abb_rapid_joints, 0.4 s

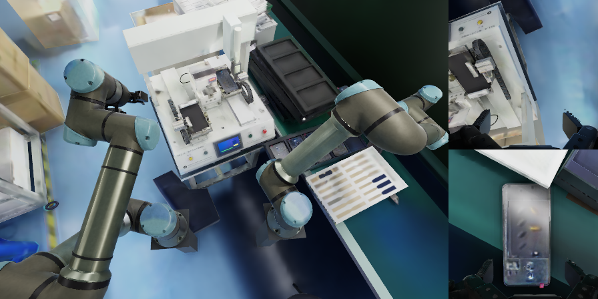R joints 22 -55 86 -122 -91 -25, 375 -832 54, 0 0 -100, 68 74 0, 87. L joints 73 -127 113 -103 -82 -15, 371 319 427, 47 2 -88, -1 100 1, 88. Camera -192 24 1097, 46 -3 -89, -7 -100 0
T_ROB_R: MoveAbsJ [21.9,-54.6,86.4,-122.4,-90.8,-24.7], vmax, fine, tool0;
T_ROB_R: g_MoveTo 87.4;
T_ROB_L: MoveAbsJ [73.0,-126.6,112.7,-103.2,-81.7,-14.5], vmax, fine, tool0;
T_ROB_L: g_MoveTo 87.6;

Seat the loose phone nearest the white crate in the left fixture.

T_ROB_R: MoveAbsJ [22.0,-50.5,87.3,-127.3,-90.8,-24.6], vmax, fine, tool0;
T_ROB_R: g_MoveTo 87.6;
